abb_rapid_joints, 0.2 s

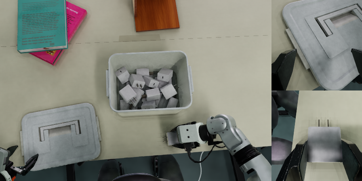R joints -9 -66 17 -15 22 4 66, 168 -123 25, -4 74 -67, 100 8 3, 41. L joints 31 51 47 1 -34 24 -72, 145 350 44, 67 -43 -61, -38 -90 22, 78. Camera 78 7 918, 28 -1 -96, -5 -100 0
T_ROB_R: MoveAbsJ [-9.5,-66.5,16.5,-15.3,22.1,3.8,65.5], vmax, fine, tool0;
T_ROB_R: g_MoveTo 40.8;
T_ROB_L: MoveAbsJ [30.8,50.7,46.7,1.1,-33.6,24.5,-72.0], vmax, fine, tool0;
T_ROB_L: g_MoveTo 77.9;

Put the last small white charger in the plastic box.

T_ROB_R: MoveAbsJ [-6.1,-70.6,7.5,-18.5,32.0,0.1,69.8], vmax, fine, tool0;
T_ROB_R: g_MoveTo 26.8;
T_ROB_L: g_MoveTo 79.0;
